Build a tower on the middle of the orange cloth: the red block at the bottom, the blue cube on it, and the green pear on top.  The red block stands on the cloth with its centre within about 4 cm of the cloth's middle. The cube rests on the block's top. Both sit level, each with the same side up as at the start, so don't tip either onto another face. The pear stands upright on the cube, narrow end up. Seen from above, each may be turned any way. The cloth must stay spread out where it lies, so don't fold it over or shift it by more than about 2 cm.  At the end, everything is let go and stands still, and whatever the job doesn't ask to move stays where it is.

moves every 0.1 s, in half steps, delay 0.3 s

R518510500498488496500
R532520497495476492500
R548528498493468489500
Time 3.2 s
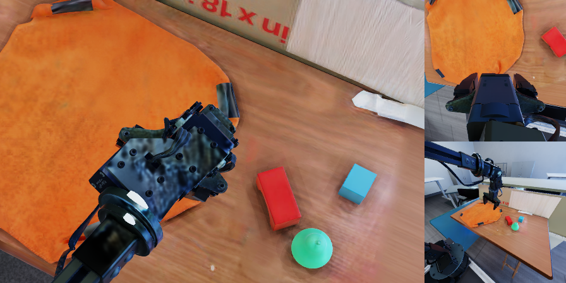C568 R485654308478595521413471540056

R558536497491464487500
R562538497491464485500
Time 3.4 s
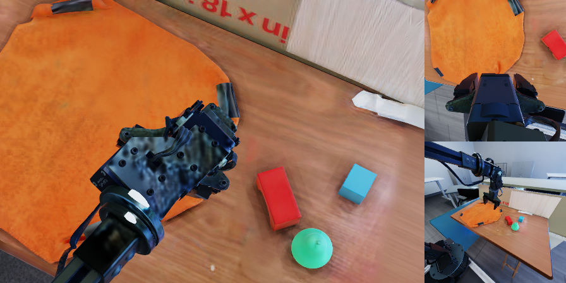C568 R486655308478595521410472535056

R562538497491464485500
R558538497491464485500
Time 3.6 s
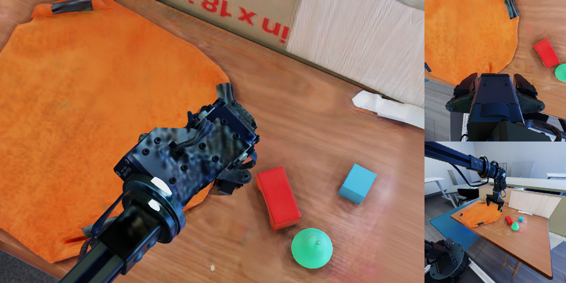C568 R491657308481597517406477524056

R556540499491464487500
R534526497493478493500
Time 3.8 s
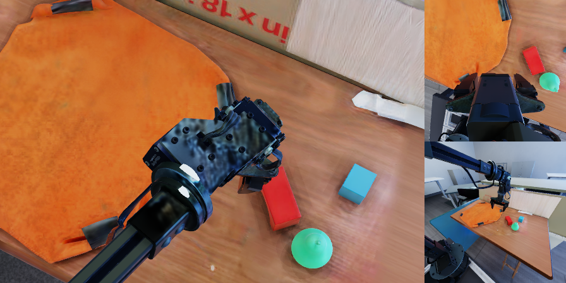C568 R497661308484598512402483512056

R528528496495482494500
R528528496495476490500
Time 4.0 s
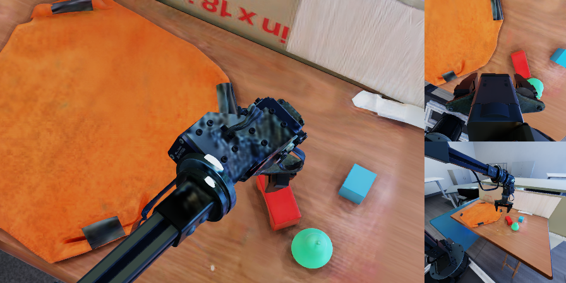C568 R503664308489599508401489499056

R528530496495478492500
R518522496494484496500
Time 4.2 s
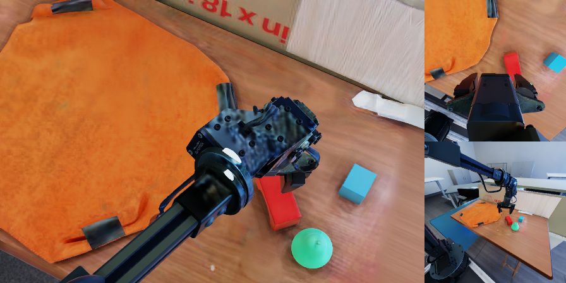C568 R506667308491599506401491493056

R514520495494488496500
R512520497496488496500
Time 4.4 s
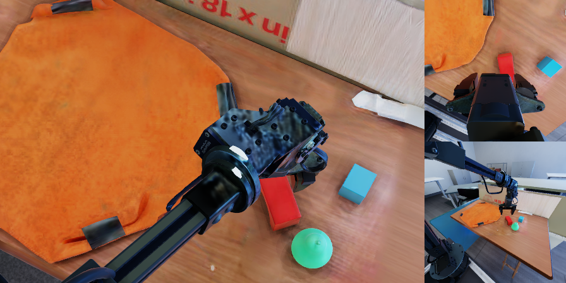C568 R509669308494600505401495485056

R508520497496488498500
R508518495496488498500
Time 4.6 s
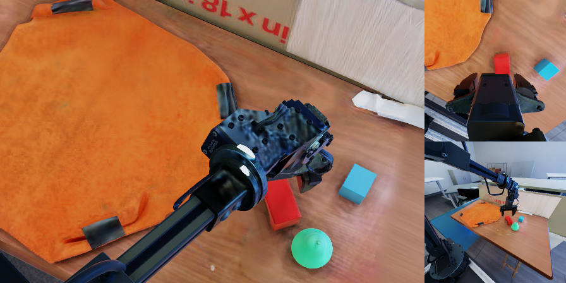C568 R510671308495600503402496481056

R506516495496490498500
R504516494496492498500
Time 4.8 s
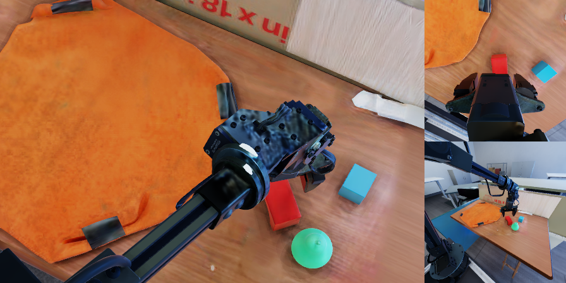C568 R511673308497600503403498478056

R502518494496490498500
R501516494496490498500
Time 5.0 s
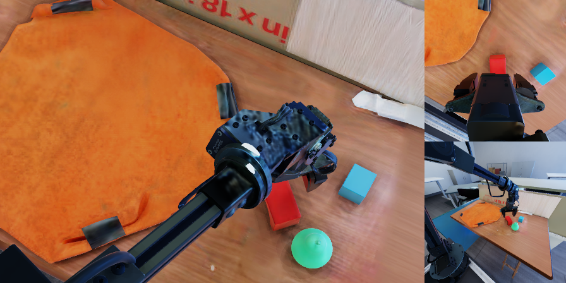C568 R512674308498600503403499475056

R499512494496494500500
R499508494
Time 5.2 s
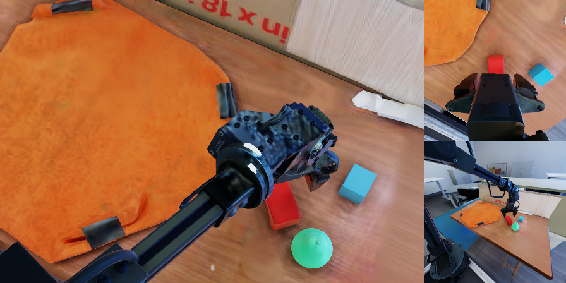C568 R513675308499600503404500473056

R499508494
R497506494
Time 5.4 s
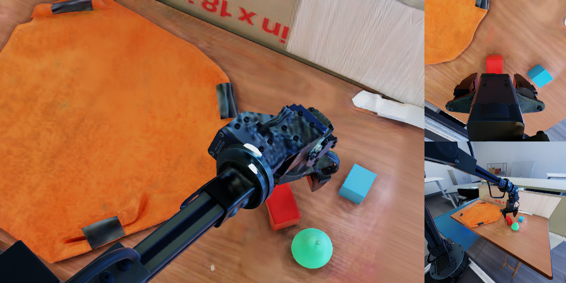C568 R513675308500600503404501471056

R496506496
R498504496
hold
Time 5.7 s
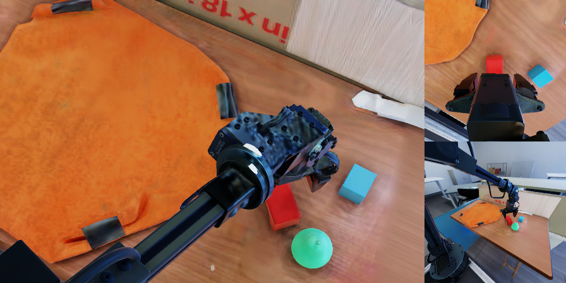C568 R513676308500600503404501471056

hold
hold
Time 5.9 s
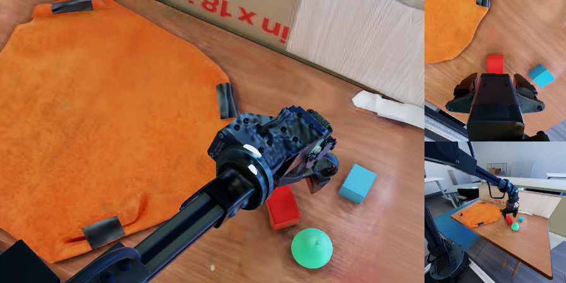C568 R513676308500600502405501470056

hold
R496516504498498500500
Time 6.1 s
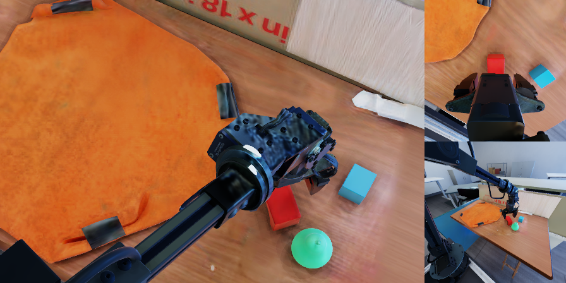C568 R513676307500600502405500470056

R494530505
R492532505498496502500
R494524503
R494520503
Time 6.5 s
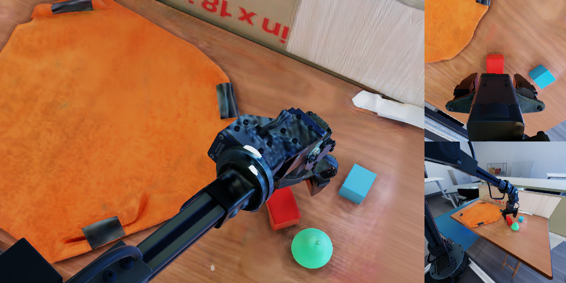C568 R513678307500600501405501470056

R496516502
R496516504
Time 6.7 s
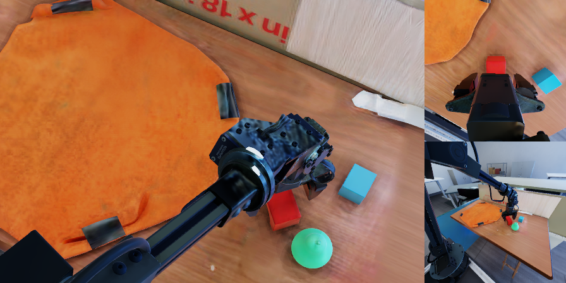C568 R513681307500600500405500469056

R496512504
R496512504
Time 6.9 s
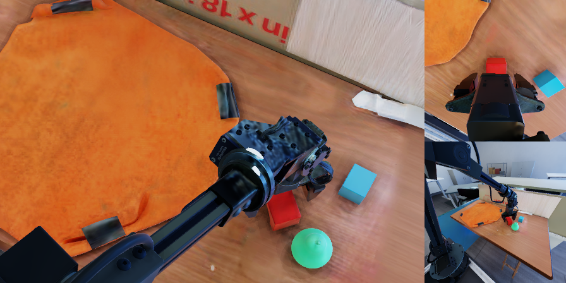C568 R513683307500600500405500469056

R496514504
R496510504
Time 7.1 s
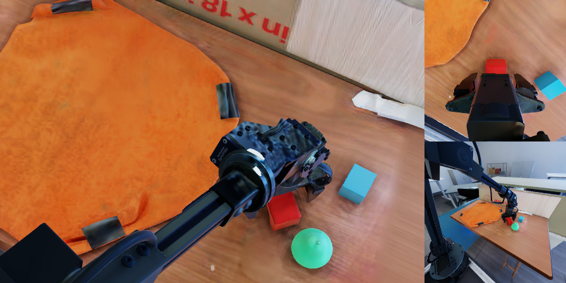C568 R513684308500600500405500469056

R494506501498498500460
R496500502500498500460
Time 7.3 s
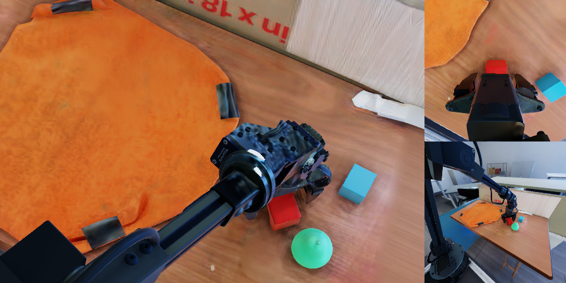C568 R513686308500600500405500469056

R496500504500498500473
R498498504500500500488
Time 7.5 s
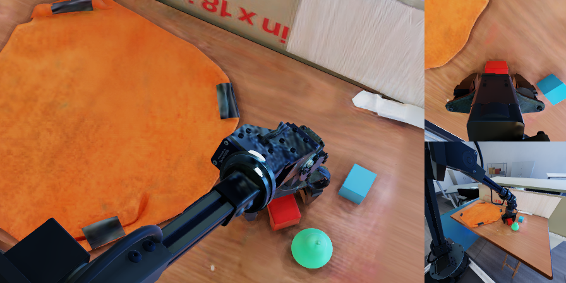C568 R513687308500600500405500469050

R498498504500500500488
R496500504500500500488
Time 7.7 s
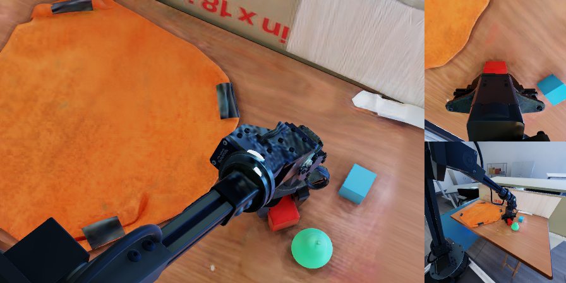C568 R513687308500600500405500468029

R498500504
hold
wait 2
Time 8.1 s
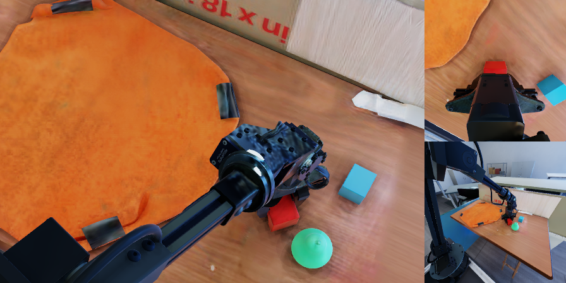C568 R512687308500600500405500468029

R500480500
R498462498
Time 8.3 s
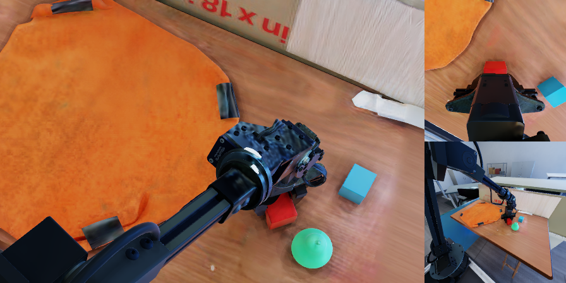C568 R512687308500600500405500467029

R479454506
R462450519
R445460527
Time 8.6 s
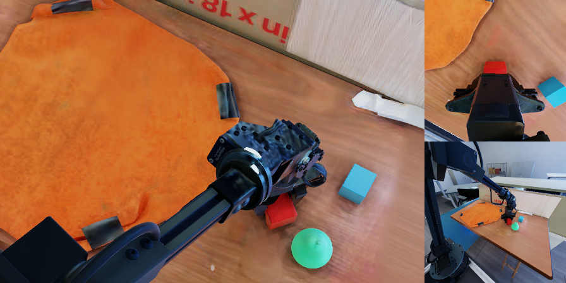C568 R512686308499600499405499467029

R436472527
R432484524
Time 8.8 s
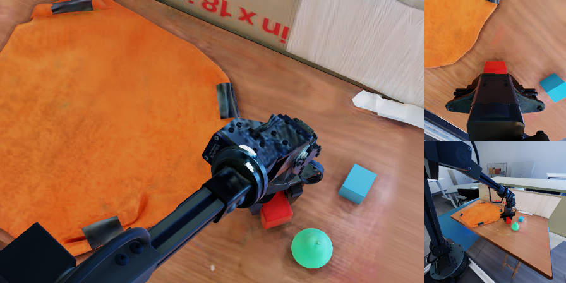C568 R509683308498600498405498468029

R430490524
R432494526
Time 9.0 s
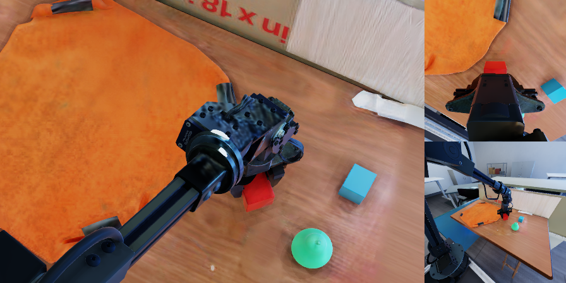C568 R504679312500600500405499468029

R432494524
R432496524502498500490
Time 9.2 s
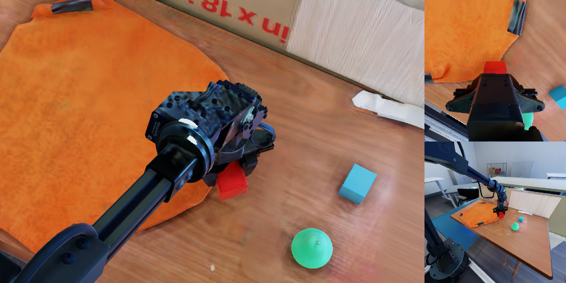C568 R497678314499600499405499468029

R432496524
R432496526
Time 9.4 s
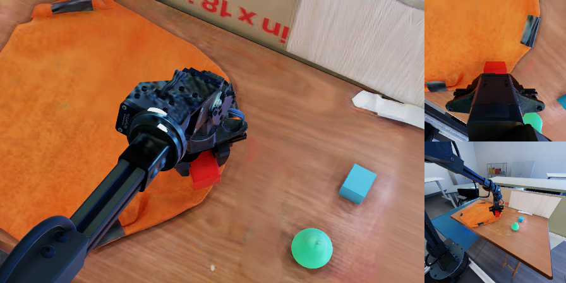C568 R491678317499600499405499468029

R430496526
R431500528
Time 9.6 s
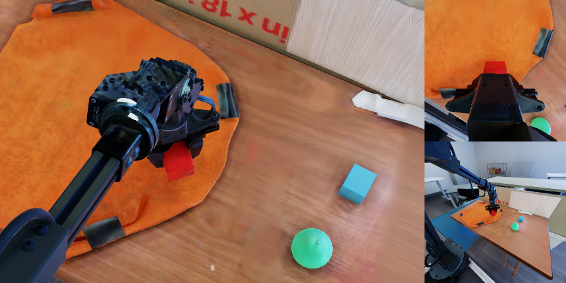C568 R484678319499600499405499468029

R436504527
R458502519
